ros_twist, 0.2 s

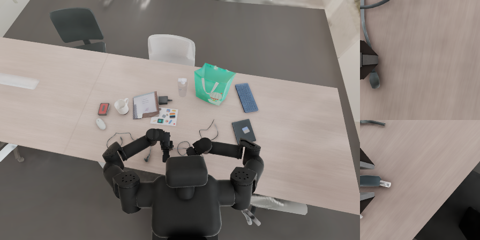R 223 -62 35, -1 -1 -100, -46 89 0, 33. L 328 106 18, 0 0 -100, 1 100 0, 0. Camera -45 13 1342, 42 0 -91, -3 -100 -1

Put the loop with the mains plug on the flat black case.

right_twist: {linear: {x: 0.003, y: 0.002, z: -0.023}, angular: {x: 0.00, y: 0.00, z: 0.00}}
right_gripper: {position: 0.033}
left_twist: {linear: {x: 0.000, y: 0.000, z: 0.000}, angular: {x: 0.00, y: 0.00, z: 0.00}}
left_gripper: {position: 0.000}
